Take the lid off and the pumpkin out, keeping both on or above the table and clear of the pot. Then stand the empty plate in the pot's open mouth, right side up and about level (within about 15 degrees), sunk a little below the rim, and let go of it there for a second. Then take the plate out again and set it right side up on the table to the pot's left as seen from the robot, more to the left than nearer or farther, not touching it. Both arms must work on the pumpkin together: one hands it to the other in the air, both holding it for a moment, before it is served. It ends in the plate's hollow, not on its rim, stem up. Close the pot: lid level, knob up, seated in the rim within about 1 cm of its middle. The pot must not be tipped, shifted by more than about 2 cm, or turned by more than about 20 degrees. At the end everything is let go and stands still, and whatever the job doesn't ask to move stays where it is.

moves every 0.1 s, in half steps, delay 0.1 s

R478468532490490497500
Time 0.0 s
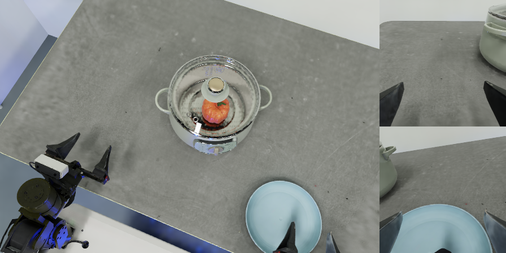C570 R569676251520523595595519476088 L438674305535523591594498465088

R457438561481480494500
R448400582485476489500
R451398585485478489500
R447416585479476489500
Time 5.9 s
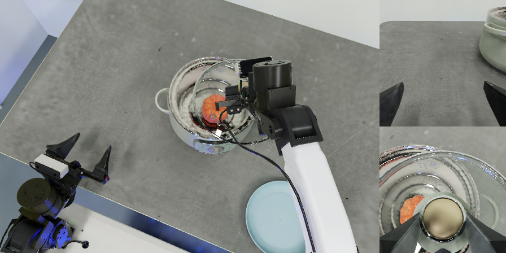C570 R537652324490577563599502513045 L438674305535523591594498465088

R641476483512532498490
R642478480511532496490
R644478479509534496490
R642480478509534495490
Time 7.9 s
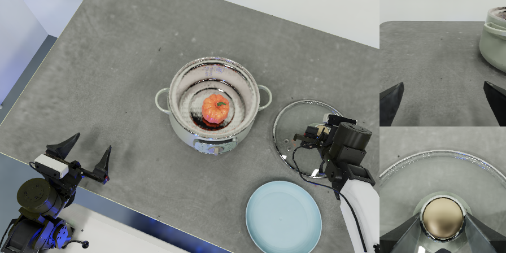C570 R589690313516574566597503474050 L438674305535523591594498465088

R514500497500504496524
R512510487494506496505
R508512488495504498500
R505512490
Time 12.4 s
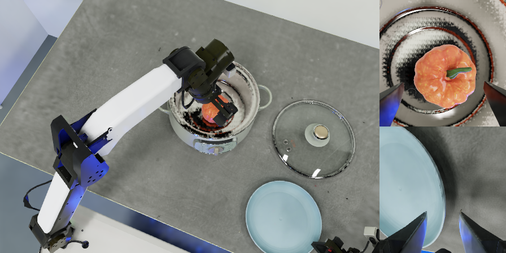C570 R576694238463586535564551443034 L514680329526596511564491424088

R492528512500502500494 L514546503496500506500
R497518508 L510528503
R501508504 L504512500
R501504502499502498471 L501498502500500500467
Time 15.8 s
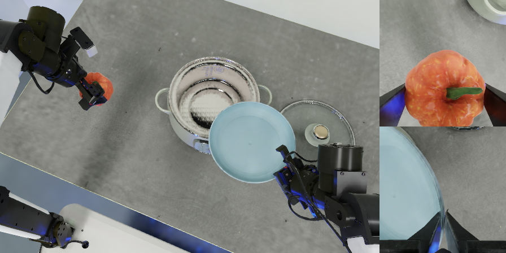C570 R541657281479590538547544423004 L435659329527595513565491425076

R437494588502522499496 L381512490496510501490
R435494587500522500496 L381512490496510500490
R437496588499522498496 L381512492497508499490
R438498584499522498496 L384512493497508499490
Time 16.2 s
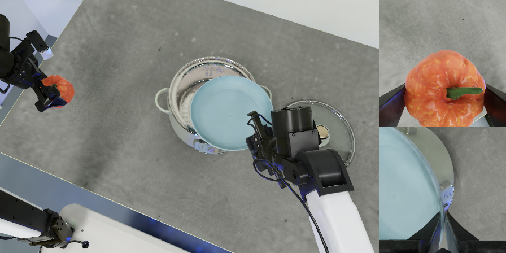C570 R528657298483590540538544419004 L410662329525596510565491424076

R439500581497520499496 L384512493497508499490
R465498548499514498496 L431508494497508499490
R491500516499508498496 L480502493497508499490
R506496500499506498496 L511496496499506498490
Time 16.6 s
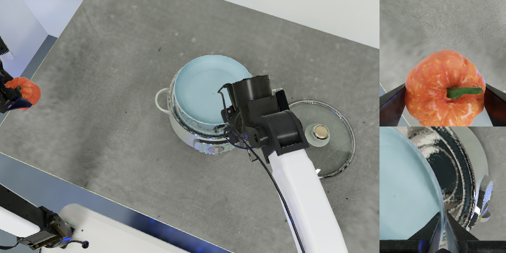C570 R520658308486591540533542415004 L394664328524597509563491423076

R506496504 L509498496
R503498503 L507498495
R503498503 L507498495
R503498503 L507498497
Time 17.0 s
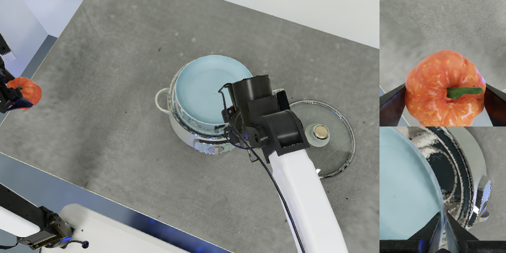C570 R520657308487591540532542415004 L395663328524597508562491422076

L506500498
L504500499
hold
hold
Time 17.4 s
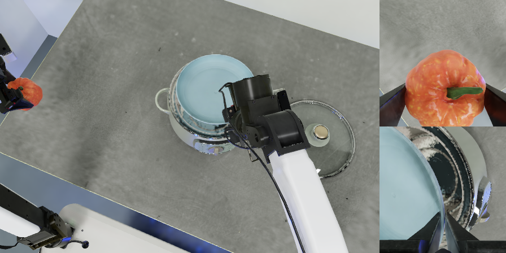C570 R520657308487590541531543415004 L395663328525597508562490422076

hold
hold
R500518500497500499496
R499536498495500498496
R499546498492500497496
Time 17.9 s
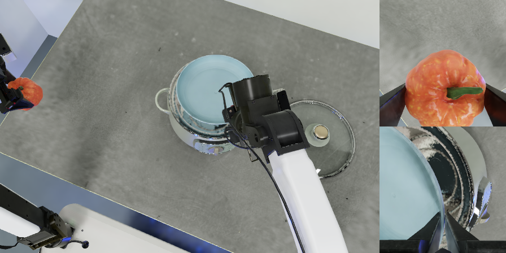C570 R520660308488591540531541414004 L396663328525596508562490422076

R497544499495500498496
R496534501
R496528501
R496524501
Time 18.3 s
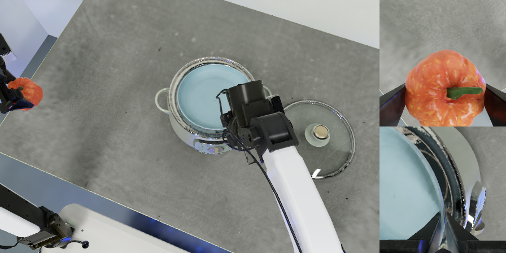C570 R520667308489592537532538413004 L396663328525596508562490422076

R497524499
R498512501
hold
hold
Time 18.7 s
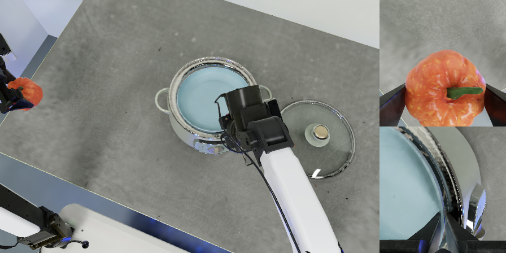C570 R520670308489592537532539413004 L396663328525596508562490422076

hold
R499498503500500500514
R498496507500500500514
R498498505499500498511
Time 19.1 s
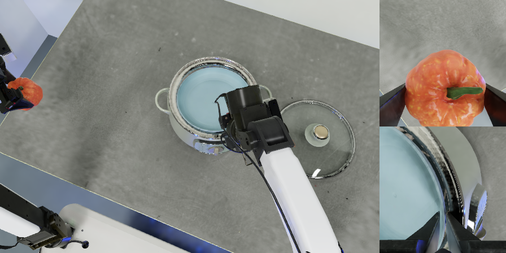C570 R520669309488592538531540414015 L396663328525596508562490422076

R499506498
R502494493
R502480489
R504472483
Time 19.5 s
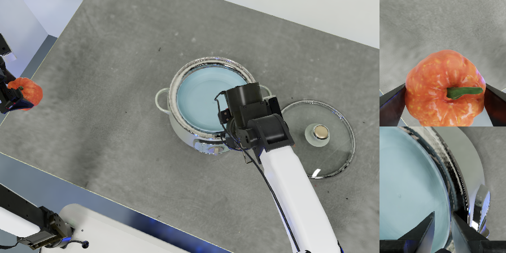C570 R520668309489592538532539414017 L396663328525596508562490422076

R504470481
R503482484
R500494489
R499502492
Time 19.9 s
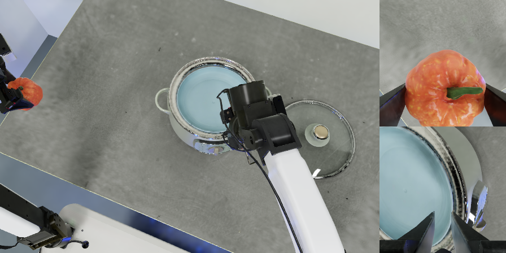C570 R521664308489592538531540414017 L396663328525596508562490422076

R499502492
R499504492
R499504492
R500502494
R500502496
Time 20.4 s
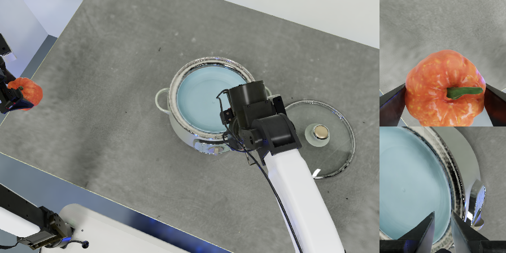C570 R520664307489592538532539414017 L396663328525596508562490422076

hold
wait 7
R488502535514470486495
R476502567528442472495
R466502590538424464493
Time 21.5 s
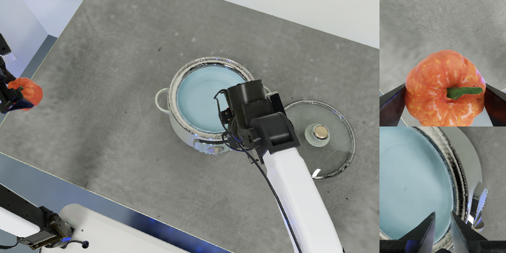C570 R519665312490590542547541422013 L396663328525596508562490422076

R467502594541420461495
R468502596541418461490
R468504596543418460493
R470514584537420456500
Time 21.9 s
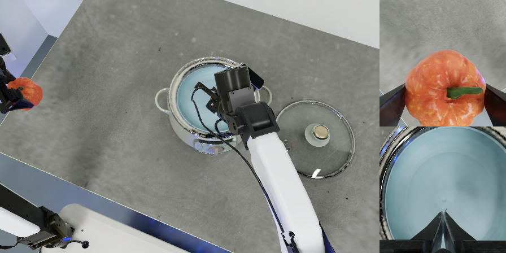C570 R514667328486582556586538466000 L396663328525596508562490422076

R471518575532424454500
R472526568528426451500
R473532564528426449500
R479530546523446464500
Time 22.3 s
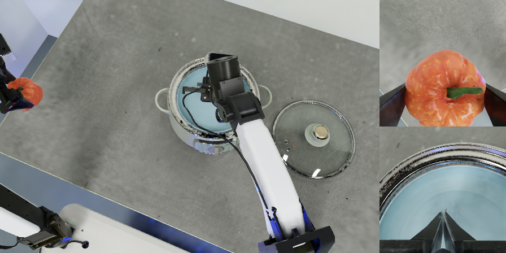C570 R510672341482576562598512514000 L396663328525596508562490422076

R485526529515466477500
R490518519510482492500
R492522512506492498500
R494524507
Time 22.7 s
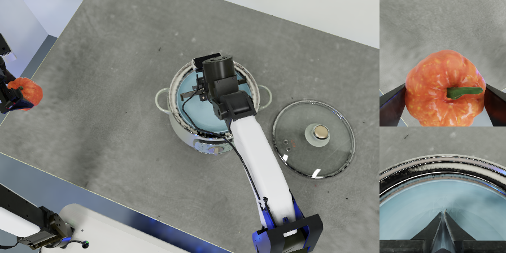C570 R509676344481575563596501528000 L396663328525596508562490422076

R496522506
R495514504
R495506504
R500478494
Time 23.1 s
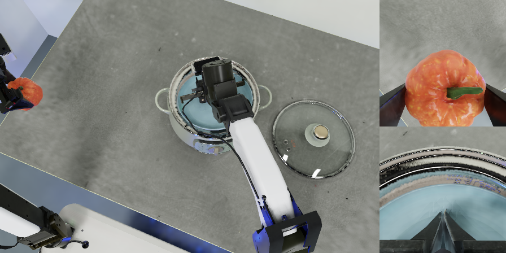C570 R509678344481574564596501528000 L396663328525596508562490422076

R504454483
R508442471492520518500
R511444466485542534500
R515460456477562547500
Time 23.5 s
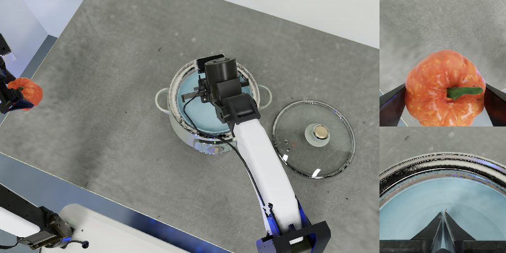C570 R511670339482576562598509518000 L396663328525596508562490422076

R518466452476570554500
R520472445470576552514
R523480442466580547507
R526490432462582542507
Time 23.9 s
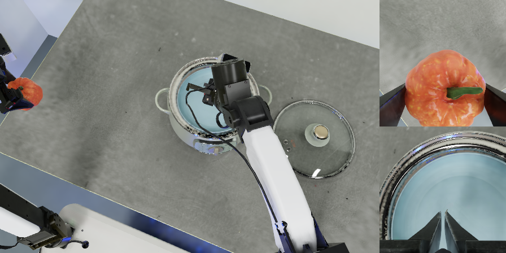C570 R514664328486582556588536470008 L396663328525596508562490422076

R529492429462582540500
R527492425461582538509
R529498425459582539506
R525506431468562529505
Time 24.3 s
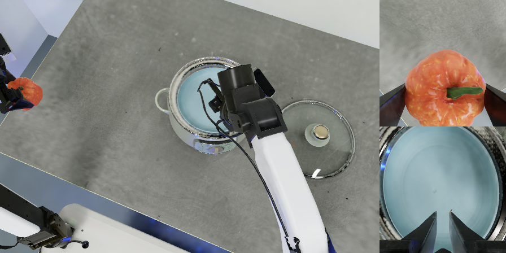C570 R518662315491591541551540424015 L396663328525596508562490422076

R522512440480542520500
R511508468491520510500
R502502495498510507500
R498500505
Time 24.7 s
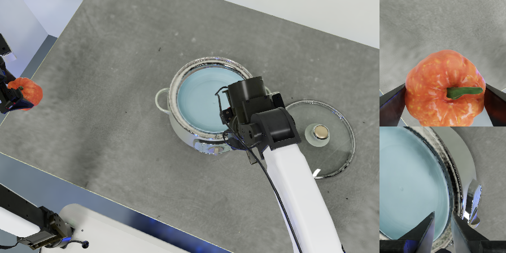C570 R521663307490593534533535413016 L396663328525596508562490422076

hold
hold
hold
hold
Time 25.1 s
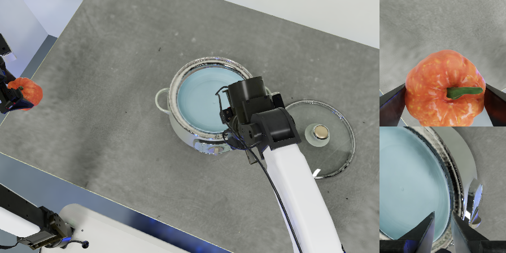C570 R521663307490593534533536413016 L396663328525596508562490422076

hold
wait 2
R501514502
R502528506
R500532506
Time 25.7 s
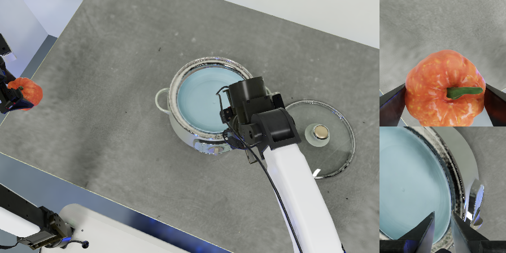C570 R521666307490593534532536412016 L396663328525596508562490422076

R498524507
R497522508
R497522508
R498516505
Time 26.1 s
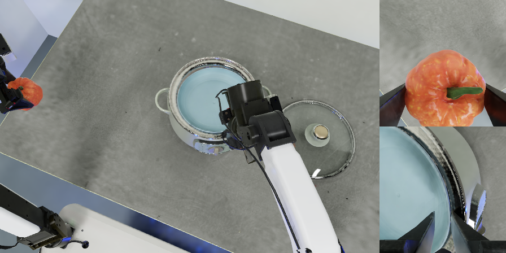C570 R520669309489593536532537413017 L396663328525596508562490422076

R498512501
R501514497499498498483
R502516495499498498483
R499512503502500499493
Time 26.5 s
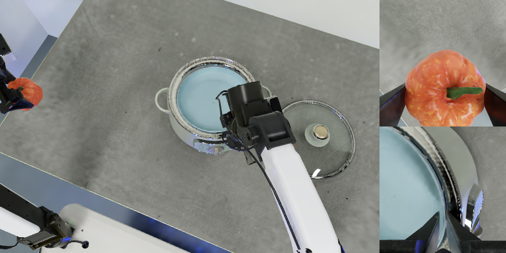C570 R521669308489593535532536412003 L396663328525596508562490422076

R500510504
R500510504
R499510503
R499510503
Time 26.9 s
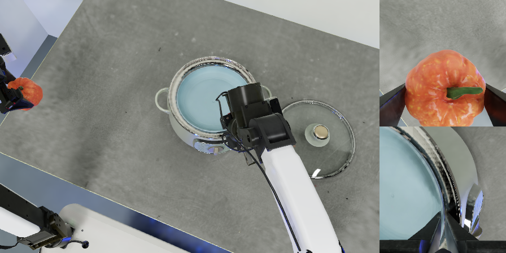C570 R521669308489593535532537413003 L396663328525596508562490422076

R501508502
R501508502
R499508503
R499508503
R501508502
R501508502
R501506502
R501506502
R501506502
R501506502
R501486502
R501468502
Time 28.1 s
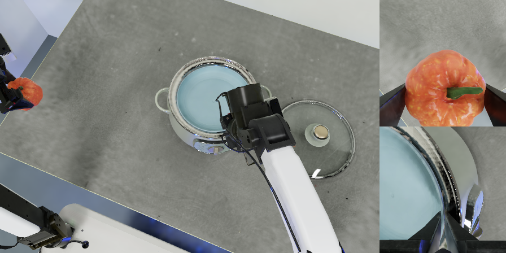C570 R521670308490593535532537413003 L396663328525596508562490422076

R497436503512500504497
R494408502530500510497
R457414499533496513497
R422438498526492512497
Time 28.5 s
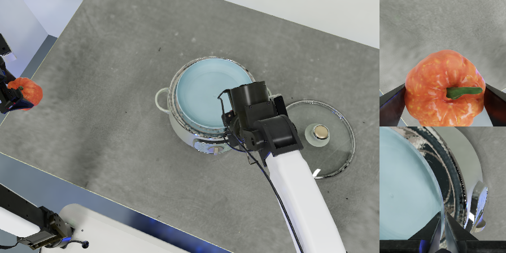C570 R519659308487588546530547417003 L396663328525596508562490422076

R385476490514488510497
R375490487511488507497
R374494490511490507497
R375490492514490508497
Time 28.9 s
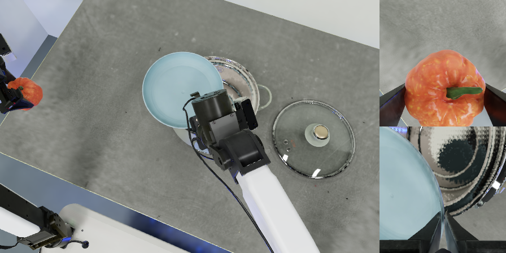C570 R496660306480585549536553423003 L396663328525596508562490422076

R376484494514492508497
R374484494514492508497
R376488494514490508497
R378490493512490508497
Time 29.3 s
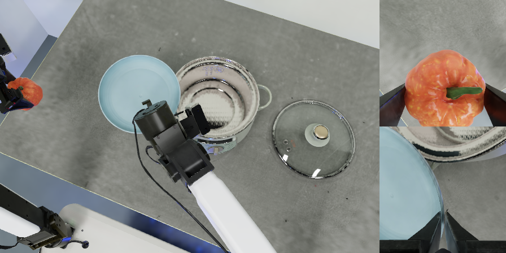C570 R471661304473581553540559430003 L396663328525596508562490422076

R398506496508492505497
R415522496506492504497
R448554498497496497497
R468574501489500493497
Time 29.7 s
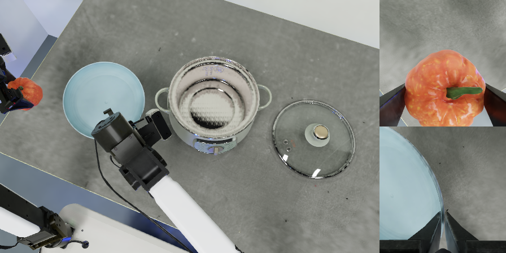C570 R454669303470580552543560433003 L396663328525596508562490422076

R489596500485502489497
R499608498482502487497
R501582497487500494497
R500554500493500498497
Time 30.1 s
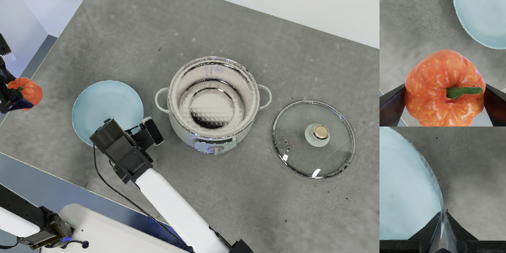C570 R453692302478588542547548426003 L396663328525596508562490422076

R498522505
R496518506
R497508503
R499498503
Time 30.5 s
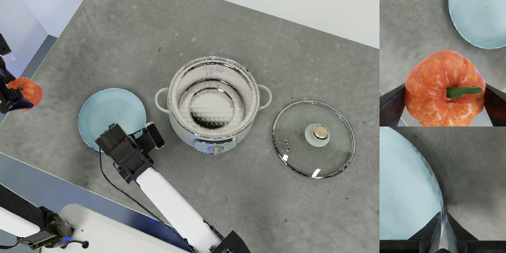C570 R453696303476587543546549426003 L396663328525596508562490422076

R502496499498498501525
R502496499498500501525
R503498497497500499518
R503496497
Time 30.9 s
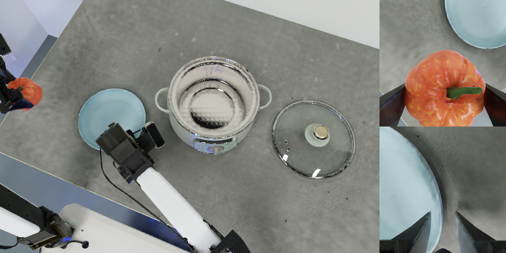C570 R453697303476587543546549426027 L396663328525596508562490422076

R501496497
R499496498
hold
hold
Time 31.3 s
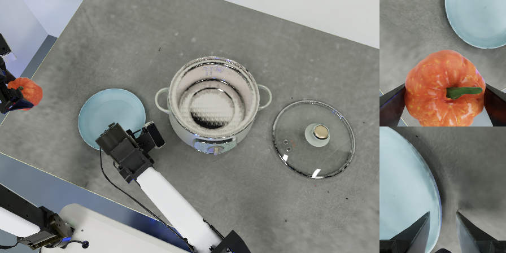C570 R453696303477587543546548426027 L396663328525596508562490422076

hold
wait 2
R507474489
R513450478
R512436481519486493507
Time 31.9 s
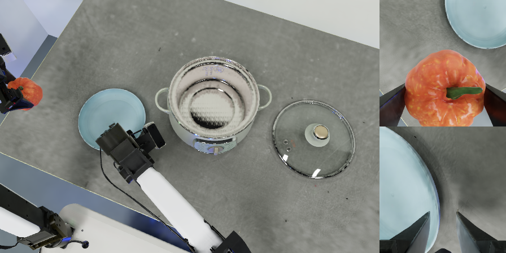C570 R454693301477588542546548425027 L396663328525596508562490422076

R508438486535474485507
R501444497552464474514 L531502492
R498442505561458470510 L563504485
R494438513567454468515 L583504483
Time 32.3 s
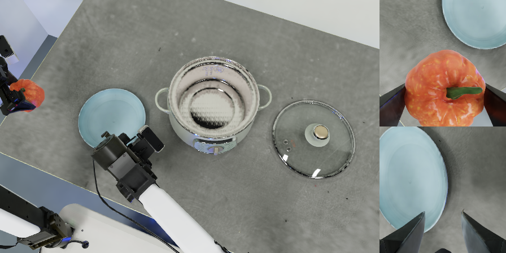C570 R455683298478578559566556450043 L401664326525596507561490421076

R493436515570454469511 L582504486
R491436516570454469515 L580506487
R489436517570452469510 L580506487
R487436518571452469513 L580506485
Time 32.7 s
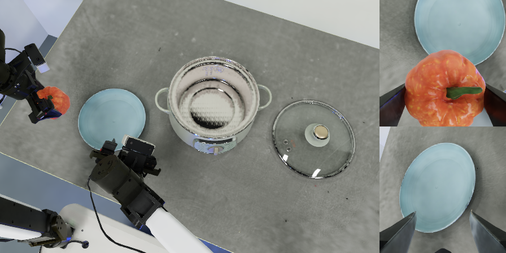C570 R455675301470555578585552496061 L417665321526596507560489421076

R486436518571454469509 L580506485
R484438519571454469513 L578506485
R481440518570452469509 L579506487
R480440516570452469514 L579506487
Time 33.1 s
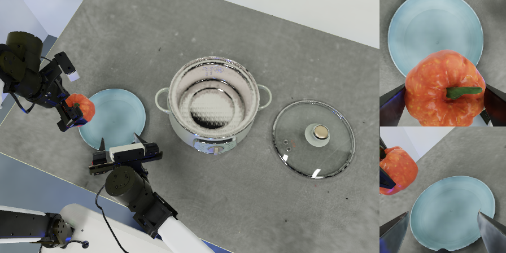C570 R453667304455530584588527538078 L433666317526596506560489420076

R480442514570452469509 L579506487
R485464506546468480505 L547502495
R492480501522486491500 L516500503
R494490496507494497500 L498500507
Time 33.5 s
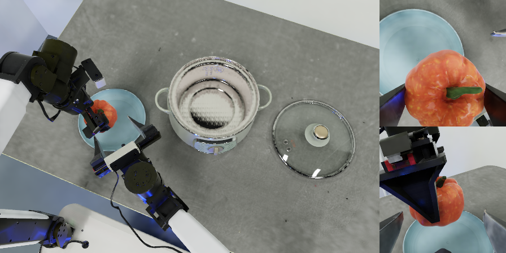C570 R451661307441513580581502559086 L443667315526596506561489421076

R496494495 L498500505
R497496497 L498498505
R499496496 L498498505
R499494498 L500498504
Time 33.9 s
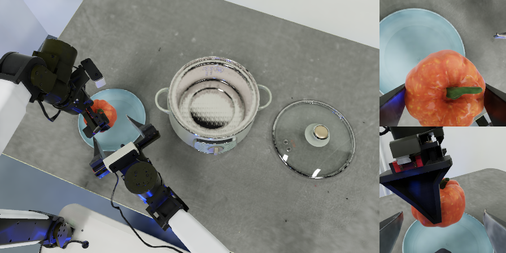C570 R451660307440513579580501560086 L443667315525597507561490422076

R499496498
R499496498
hold
hold
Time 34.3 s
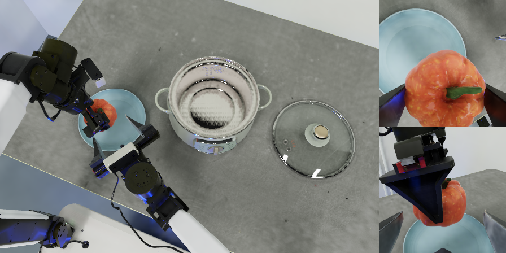C570 R451660307440513579580500561086 L443667315525597507561490422076

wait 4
R488506509
R477514519
R471518526
R474518527
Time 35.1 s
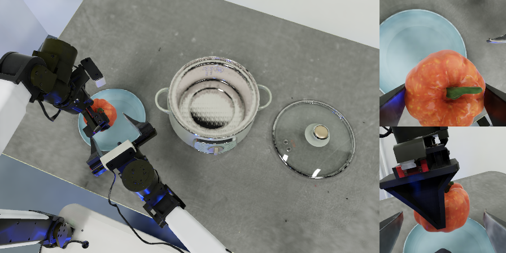C570 R447661310440512579579501561086 L443667316525597508561490422076

R475514529
R477514530
R478516532
R480516533
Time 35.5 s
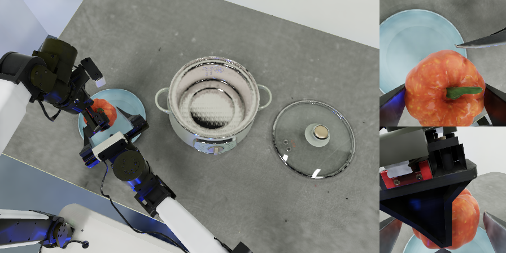C570 R442662315439511579579501561086 L443667316525597508561490422076

R490514523
R498512511
R502508506499502498468
R501508504499502498468
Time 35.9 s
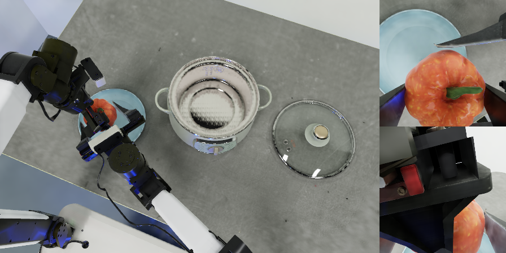C570 R441663317440512579580500561078 L443667315524597507561491422076

R499508503500500500477
R499508503499500498478
R500506500499500498478
R500506500
